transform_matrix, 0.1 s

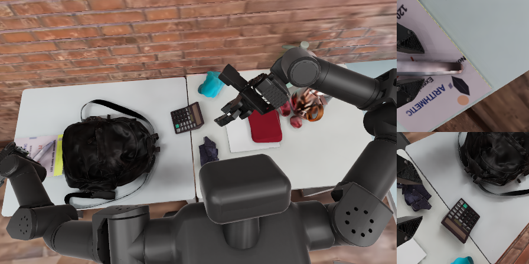R 379 -37 292, 12 45 -89, 80 -57 -17, 49. L 345 771 27, 20 24 -95, 59 75 31, 40. Camera 22 79 1102, 35 -3 -94, -9 -100 0
right matrix: 0.581 0.805 0.125 0.379 0.691 -0.568 0.448 -0.037 0.431 -0.174 -0.885 0.292; gripper: 0.049
left matrix: -0.786 0.586 0.197 0.345 0.618 0.747 0.244 0.771 -0.004 0.314 -0.950 0.027; gripper: 0.040

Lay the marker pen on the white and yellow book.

right matrix: 0.581 0.804 0.125 0.379 0.691 -0.568 0.447 -0.037 0.431 -0.173 -0.886 0.292; gripper: 0.050
left matrix: -0.785 0.587 0.197 0.344 0.619 0.746 0.246 0.772 -0.002 0.315 -0.949 0.029
